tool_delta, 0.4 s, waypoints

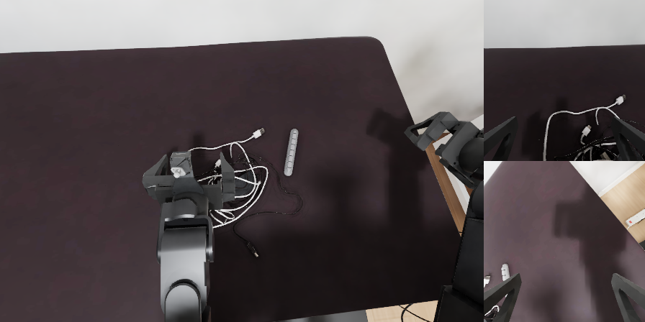R 375 433 205, -7 82 57, 83 36 -42, 99. L -76 440 172, -6 36 93, 100 1 6, 99. Camera 561, 3 93 36, 100 -3 0

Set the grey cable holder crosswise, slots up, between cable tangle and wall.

L510523506496490502492
